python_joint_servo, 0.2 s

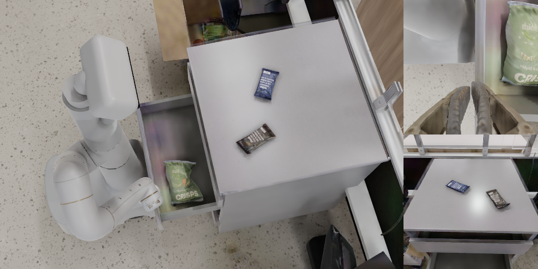R joints -68 25 72 138 -21 36 -69, 106 -184 -312, -4 22 -97, 100 -2 -5, 0. Camera 216 -677 1769, 8 32 -94, 97 -23 0
arm.servo_j([-1.185, 0.441, 1.254, 2.413, -0.362, 0.636, -1.204])
arm.gripper.move(0.000)

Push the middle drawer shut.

arm.servo_j([-1.209, 0.478, 1.176, 2.408, -0.354, 0.650, -1.304])
